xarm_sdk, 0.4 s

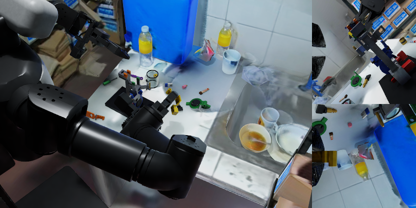R 485 -168 160, 94 25 -23, 31 -33 89, 18. L 481 90 191, 18 -95 -26, 66 31 -68, 13. Camera -143 -708 1068, 46 46 -76, 71 -70 0
right.set_servo_cartesian([485.0, -167.8, 160.2, 104.6, -22.8, 99.1])
right.set_gripper_position(162)
left.set_servo_cartesian([481.5, 89.5, 191.0, -111.1, 43.1, 175.7])
left.set_gripper_position(116)

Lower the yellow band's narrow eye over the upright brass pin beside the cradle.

right.set_servo_cartesian([488.7, -79.1, 167.2, 90.8, -2.5, 111.1])
right.set_gripper_position(0)
left.set_servo_cartesian([481.5, 89.6, 191.1, -111.2, 43.1, 175.7])
left.set_gripper_position(114)
